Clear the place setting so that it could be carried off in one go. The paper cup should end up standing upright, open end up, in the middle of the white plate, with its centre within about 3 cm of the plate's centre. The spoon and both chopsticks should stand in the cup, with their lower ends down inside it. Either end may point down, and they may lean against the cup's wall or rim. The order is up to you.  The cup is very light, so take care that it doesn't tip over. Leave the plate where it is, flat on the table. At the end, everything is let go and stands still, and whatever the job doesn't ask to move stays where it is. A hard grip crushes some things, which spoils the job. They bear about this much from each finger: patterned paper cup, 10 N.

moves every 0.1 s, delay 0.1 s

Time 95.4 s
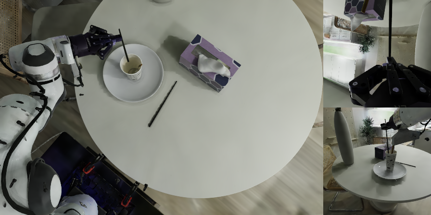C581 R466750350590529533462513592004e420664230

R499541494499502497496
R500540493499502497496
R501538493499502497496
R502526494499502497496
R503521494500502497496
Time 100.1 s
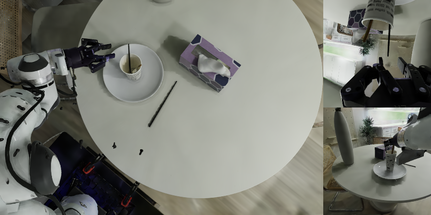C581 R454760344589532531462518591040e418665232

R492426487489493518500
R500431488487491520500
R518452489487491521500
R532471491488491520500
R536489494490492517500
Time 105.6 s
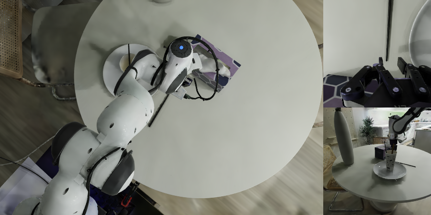C581 R516817328499600493413502550040e459691247

R505506506501502503500
R505506505501502502500
R505506505
R503506503
R501504502
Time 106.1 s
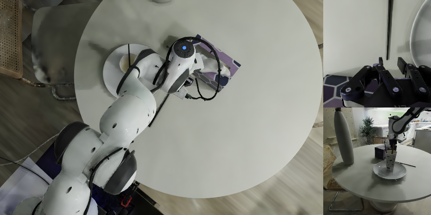C581 R517818329497600494414500551040e460692247

hold
hold
R499497500
R499497499
R499498499
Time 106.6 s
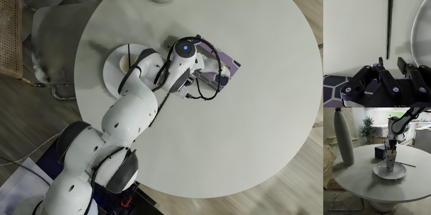C581 R517819330496600495414500551040e461693248

R499499498
R499499498
R499499498
R499499498
R499499498
R499499498
R499499498
R499499498
R499499498
R499499498
R499499498
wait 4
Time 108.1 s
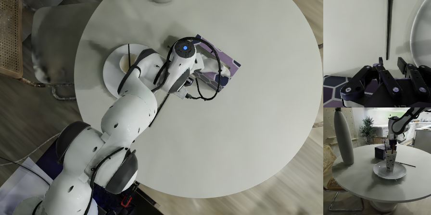C581 R517819329496600494414500551040e461693248

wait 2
R500503499
R499505498
R498507497
R498508497
R499509497
R499509498
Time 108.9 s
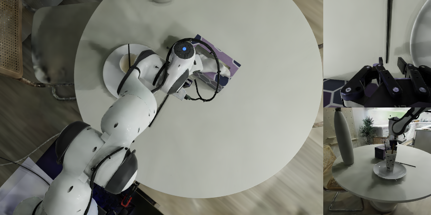C581 R515821327495600493414500551040e461693248

R499509498
R499509499
R499509499
R500509499
R500509499
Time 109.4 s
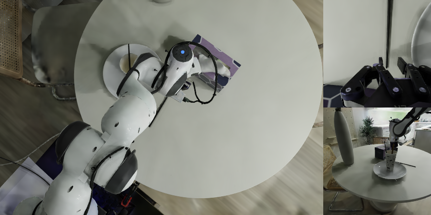C581 R514824325495600493414500551040e461693248

R500509499
R500509499
R500509499
R500509499502501499500
R500509499
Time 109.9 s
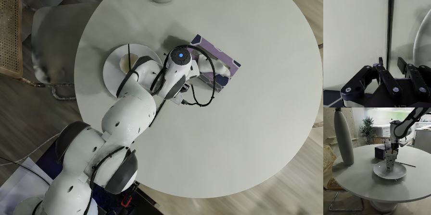C581 R513826323495600493414500551040e461693248

R500510499
R500510499
R500510499
R500510500
R501510501
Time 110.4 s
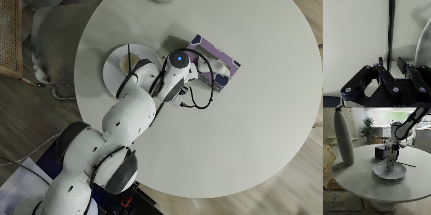C581 R512829321495600492414500551040e461693248

R501510503
R502510504
R503510506
R504511506
R504512507
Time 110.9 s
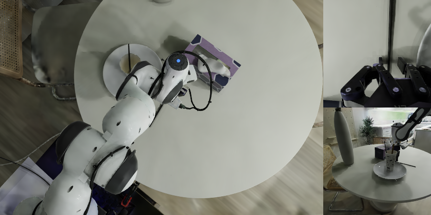C581 R511830320495600492414500551040e461693248

R504515507
R504517507
R504518507
R500500500500500500500
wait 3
R500500500500500500460
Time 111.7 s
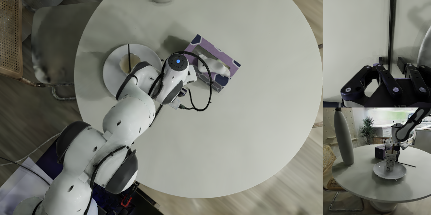C581 R511831320495600492414500551040e461693248

R500499500500500500460
R500500500500500500463
R500501500500500500473
R500501500500500500484
R500501500500500500494
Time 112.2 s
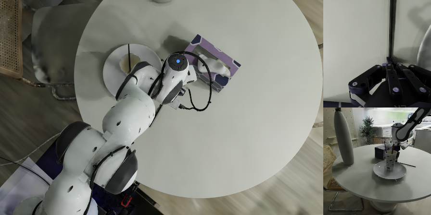C581 R511831320495600492414500551005e461692247

R501482500500501499495
R501464500501501498495
R501444500504506492495
R500430499506510487495
R499424497508513482495
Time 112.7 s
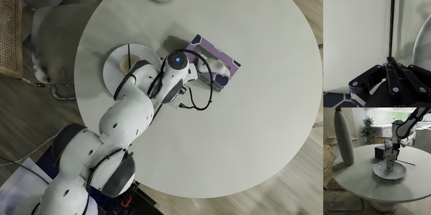C581 R512820321499600495416502554005e457686244

R497425496510515479495
R494448495508511484495
R494470494506507491495
R497489496504503495495
R502498498503502497495
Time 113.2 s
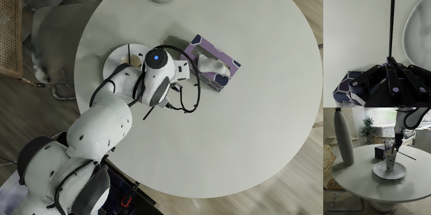C581 R510801320515599501424511564005e446673237

R505501501502501497495
R504500504502500497495
R503499505
R501499505
R500499503
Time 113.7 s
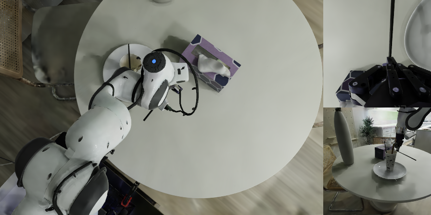C581 R511802320518598503425512565005e446672236

hold
hold
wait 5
R501480501503505494495
R502460501506509488495
R500442500509513483495
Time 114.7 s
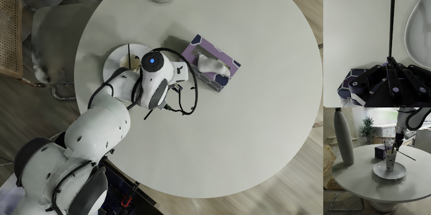C581 R513800321522598503427514567005e444672236

R495432497511514482495
R492429493512515481495
R492430491512515482495
R493432490512516482495
R495433489511516482495
